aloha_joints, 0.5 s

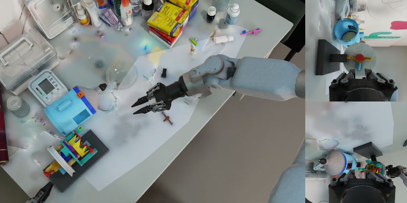R joints -1 25 -72 87 -112 -11 40, 481 -167 143, 29 86 -42, -91 38 14, 24. L joints 12 -31 90 -69 -135 23 70, 440 185 121, 38 -92 -2, 1 -1 100, 25. Camera 126 24 1280, 28 -21 -94, -59 -81 0
[0.204, -0.535, 1.574, -1.209, -2.355, 0.395, 1.230, 0.25, -0.024, 0.431, -1.260, 1.523, -1.957, -0.187, 0.691, 0.24]

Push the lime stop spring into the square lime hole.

[0.204, -0.535, 1.574, -1.209, -2.355, 0.395, 1.230, 0.25, -0.065, 0.262, -1.169, 1.518, -1.910, -0.018, 0.623, 0.29]
